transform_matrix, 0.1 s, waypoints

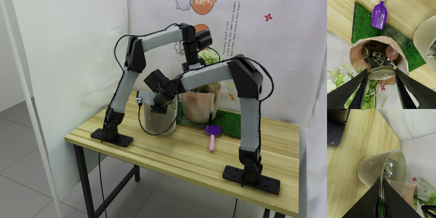R 106 136 154, 53 55 -65, 68 18 71, 7. L 318 22 224, 22 -18 -96, -50 82 -27, 59. Camera -784 -325 676, 80 38 -47, 43 -90 0
right matrix: -0.506 0.682 0.528 0.106 0.817 0.183 0.547 0.136 0.276 0.708 -0.650 0.154; gripper: 0.007
left matrix: -0.835 -0.504 0.219 0.318 -0.542 0.820 -0.181 0.022 -0.089 -0.270 -0.959 0.224; gripper: 0.059

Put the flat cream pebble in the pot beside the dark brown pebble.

right matrix: -0.511 0.677 0.529 0.106 0.816 0.190 0.546 0.134 0.269 0.711 -0.650 0.152; gripper: 0.001
left matrix: -0.864 -0.442 0.243 0.326 -0.488 0.854 -0.182 0.001 -0.127 -0.276 -0.953 0.226; gripper: 0.053
